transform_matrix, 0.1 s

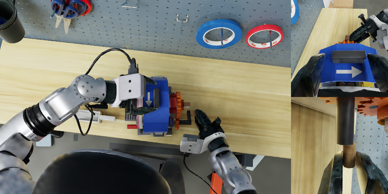R 249 -149 73, 76 45 -47, 49 7 87, 15. L 252 -16 207, 16 -85 -51, -99 -15 -6, 58. Camera 105 -19 811, 23 3 -97, 14 -99 0
right matrix: -0.423 0.494 0.759 0.249 0.890 0.067 0.452 -0.149 0.172 0.867 -0.468 0.073; gripper: 0.015
left matrix: 0.030 -0.986 0.161 0.252 -0.510 -0.154 -0.846 -0.016 0.859 -0.057 -0.508 0.207; gripper: 0.058

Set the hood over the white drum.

right matrix: -0.422 0.496 0.759 0.249 0.890 0.068 0.450 -0.149 0.172 0.866 -0.470 0.073; gripper: 0.009
left matrix: 0.037 -0.988 0.147 0.243 -0.500 -0.146 -0.854 0.016 0.865 -0.042 -0.500 0.215; gripper: 0.060
